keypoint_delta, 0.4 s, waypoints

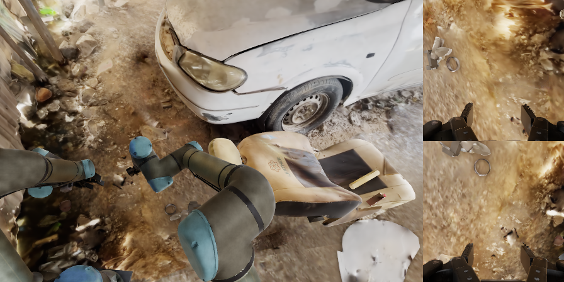R -310 893 554, -24 93 29, -79 -2 -61, 63. L -567 1019 537, 40 91 7, -91 41 -8, 64. Camera 1171, 0 78 63, 100 0 0

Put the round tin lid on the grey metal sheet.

R509703521549513458534518464 L500500500504498500496502499
